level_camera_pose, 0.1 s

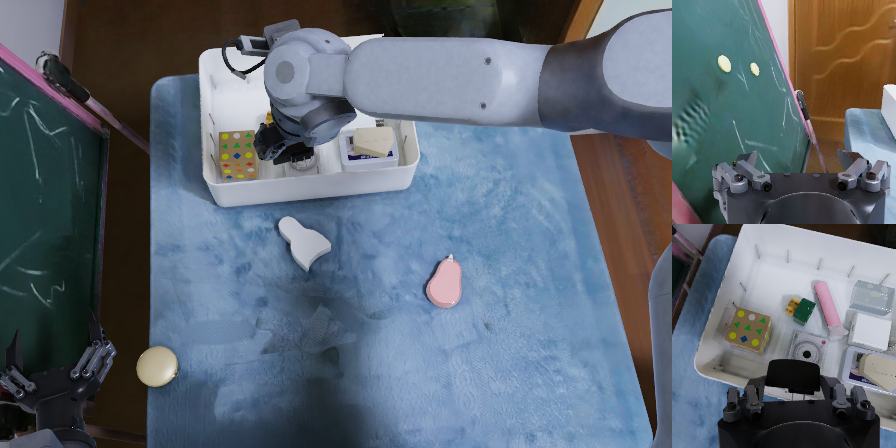R -63 888 539, -12 95 28, 93 0 38, 61. L -355 884 282, -29 30 91, 95 0 31, 90. Camera 1016, 0 90 43, 100 0 0
R484722385488595528593500538061 L411721321471530591595500531090

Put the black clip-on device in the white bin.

R484728391490595529595500532020
